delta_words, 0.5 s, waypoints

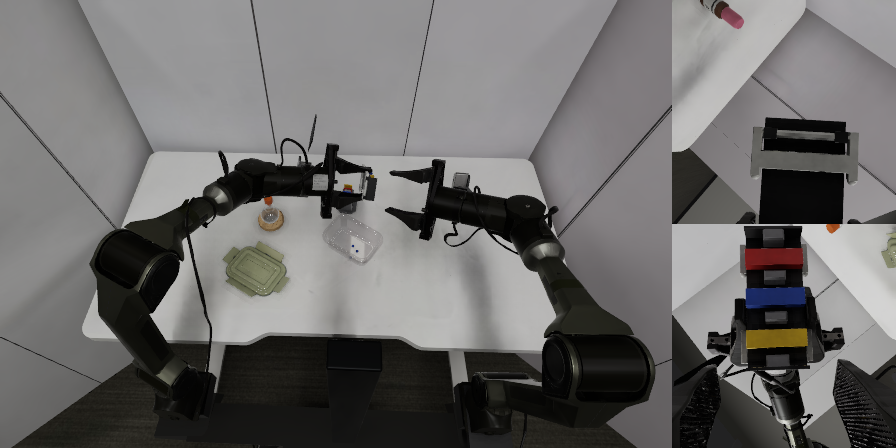R 109 578 459, -88 22 43, -9 80 -60, 61. L 53 608 507, 96 24 16, 10 -80 59, 44. Camera 910, 0 83 56, 100 0 0

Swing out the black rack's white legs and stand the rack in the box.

R left 33 down 11 away 21 tipleft 1 open 1 L right 0 tipaway 0 close 13
